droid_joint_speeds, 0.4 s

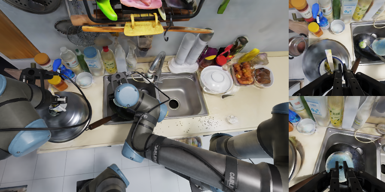R joints -29 -99 -109 -43 71 46, 485 98 200, 46 9 -88, 19 -98 0, 15. L joints -60 -69 -116 -72 82 35, 428 356 303, 28 -3 -96, -11 -99 0, 7. Camera 183 69 863, 37 -13 -92, -15 -99 8

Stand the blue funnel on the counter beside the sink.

[0.00, 0.65, -0.61, -0.16, -0.09, 0.33, 1.00, -0.92, -0.03, -0.18, 0.26, 0.36, -1.29, 1.00]
